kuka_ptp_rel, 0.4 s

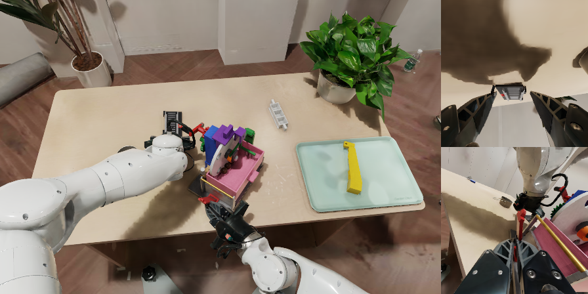R joints -86 -52 31 -104 -1 7 -19, 377 30 46, 75 60 -26, 64 -59 48, 0. L joints 19 -62 15 -70 71 -8 -46, 620 154 34, 71 11 -70, -4 99 12, 62. Camera 83 16 816, 53 -2 -85, -5 -100 0

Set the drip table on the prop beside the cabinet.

L: PTP_REL {A1 0.68, A2 -1.82, A3 0.12, A4 3.78, A5 0.22, A6 -0.19, A7 1.87}
L: GRIP(62.6)
